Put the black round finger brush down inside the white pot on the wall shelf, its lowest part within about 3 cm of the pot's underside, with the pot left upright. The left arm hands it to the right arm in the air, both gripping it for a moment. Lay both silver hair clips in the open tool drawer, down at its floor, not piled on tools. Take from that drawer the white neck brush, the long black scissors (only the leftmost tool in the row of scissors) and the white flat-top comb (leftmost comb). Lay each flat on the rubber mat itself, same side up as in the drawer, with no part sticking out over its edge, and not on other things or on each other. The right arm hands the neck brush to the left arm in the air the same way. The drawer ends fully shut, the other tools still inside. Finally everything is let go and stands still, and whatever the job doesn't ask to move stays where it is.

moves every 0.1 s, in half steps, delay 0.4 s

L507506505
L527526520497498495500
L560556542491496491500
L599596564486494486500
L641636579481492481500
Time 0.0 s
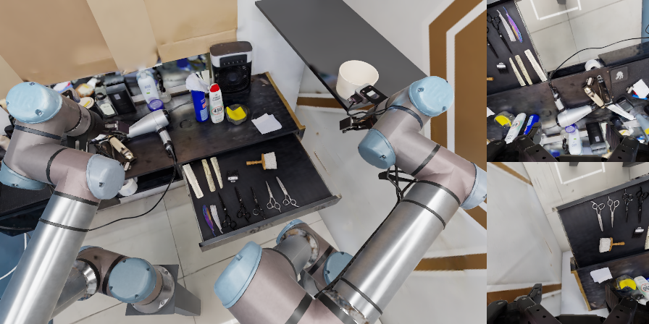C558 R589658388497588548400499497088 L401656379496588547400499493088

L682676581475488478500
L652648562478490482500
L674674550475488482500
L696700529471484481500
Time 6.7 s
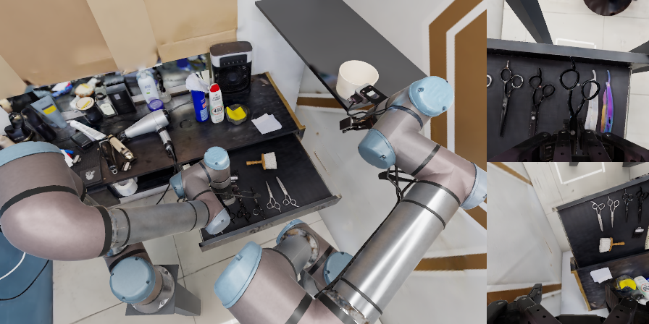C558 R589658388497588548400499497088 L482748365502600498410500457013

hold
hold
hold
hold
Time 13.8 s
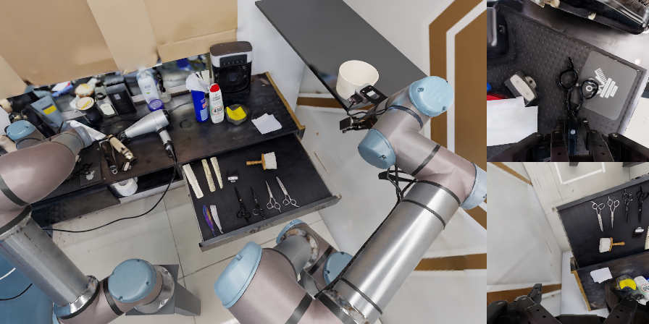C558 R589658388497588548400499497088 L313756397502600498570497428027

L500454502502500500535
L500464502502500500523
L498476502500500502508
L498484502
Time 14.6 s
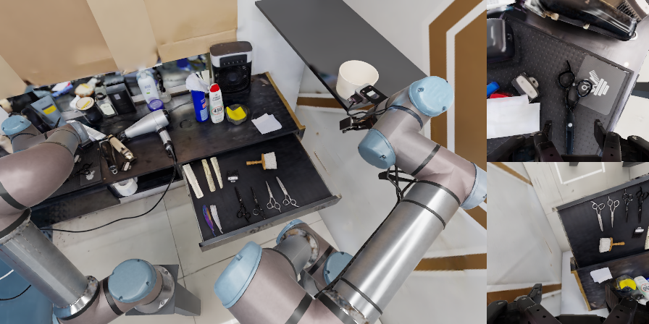C558 R589658388497588548400499497088 L313749397502600497570497429061

L500494500
hold
hold
hold
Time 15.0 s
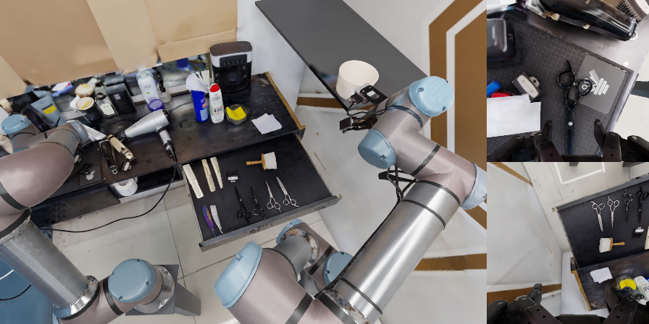C558 R589658388497588548400499497088 L313749397502600497570497429061

hold
hold
hold
L482502497500490498500
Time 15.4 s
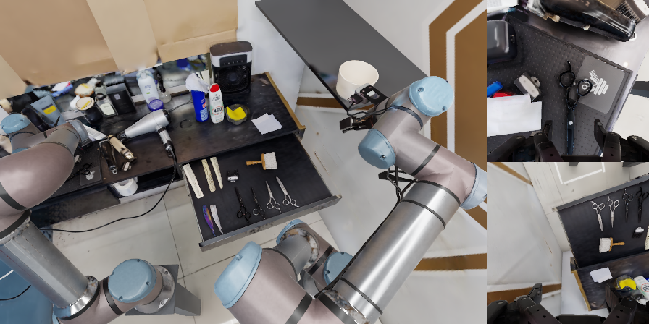C558 R589658388497588548400499497088 L313748397501600497570497429061

L433502489500466500500
L372500476500436500500
L318504459498410502500
L294504445498398502500
L317504443498410502500
L367504455498434502500
L418504469500460502500
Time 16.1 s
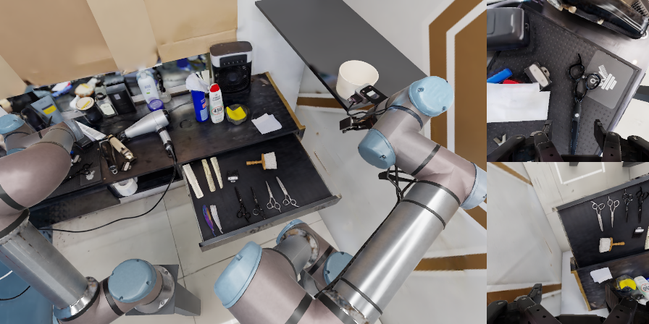C558 R589658388497588548400499497088 L306748396502600498578497438061

L456504483500478500500
L479504491500490500500
L491504494
L496504497
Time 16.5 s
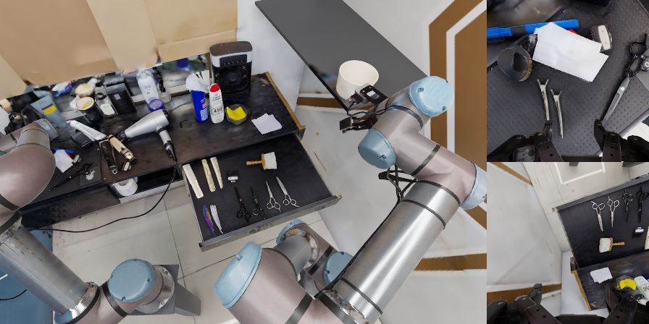C558 R589658388497588548400499497088 L285748390502600498595498470061

L498504500
hold
hold
hold
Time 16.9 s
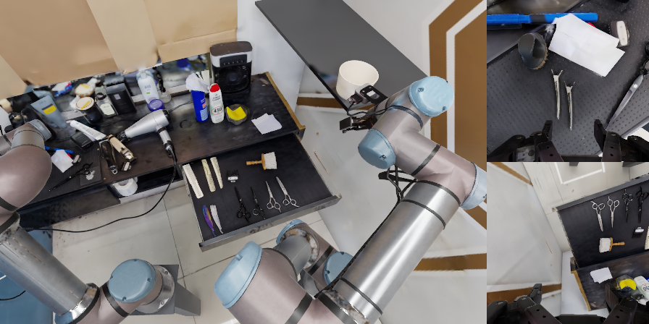C558 R589658388497588548400499497088 L281748389502600498597498476061

hold
hold
hold
L502510502500498500460
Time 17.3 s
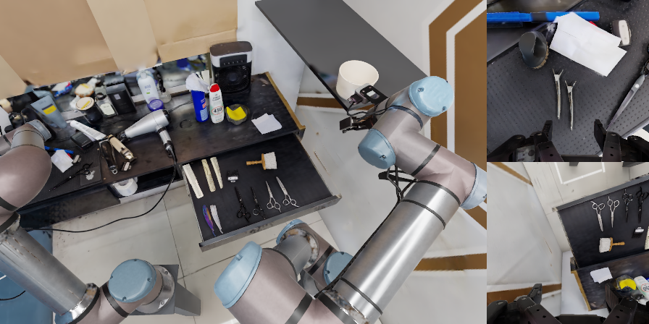C558 R589658388497588548400499497088 L280748389502600498597498477061

L499522504500498500460
L499534504500496500460
L501540506
L501540504500496500464
L501538504500496500480
L500534502500498500493
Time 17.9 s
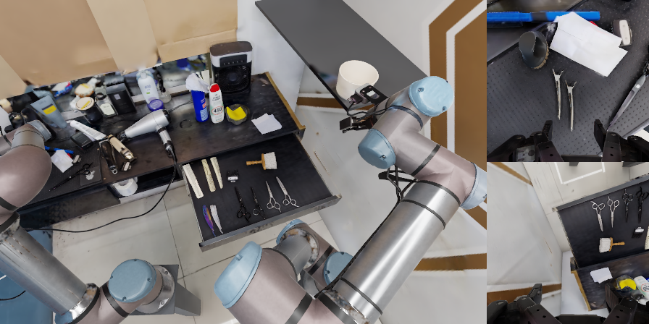C558 R589658388497588548400499497088 L280749389502600498597498477055

L500528502500498500493
L500524500
L500516500
L500510500
